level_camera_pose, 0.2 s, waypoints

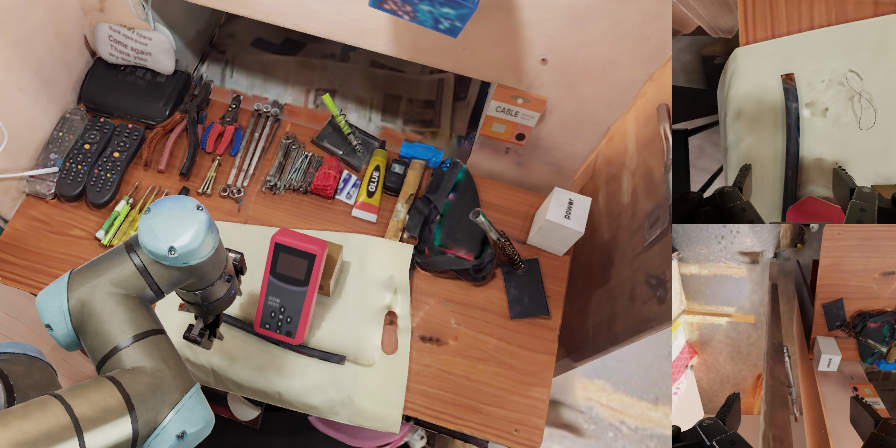R 429 475 111, 13 87 47, -96 -1 29, 87. L -169 845 233, -1 100 -1, 34 1 94, 68. Camera 909, 0 91 41, 100 0 0
R607619278513587547404499529087 L458711308499600499534501594068

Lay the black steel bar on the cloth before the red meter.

L456708309500600500534500594078
